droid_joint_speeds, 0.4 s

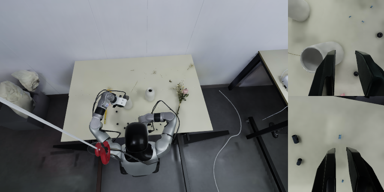R joints -93 -43 90 -16 -14 -15 70, 206 -38 40, 1 0 -100, -16 99 0, 12. L joints -104 60 -79 30 -37 -6 -81, 340 94 180, 2 -52 -86, -90 36 -24, 25. Camera -106 -25 1160, 46 -3 -89, -7 -100 0

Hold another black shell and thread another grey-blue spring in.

[0.00, 0.00, 0.00, 0.00, 0.00, 0.00, 0.00, 0.86, 0.12, 0.09, -0.01, -0.36, 0.36, -0.96, -0.08, 0.69]
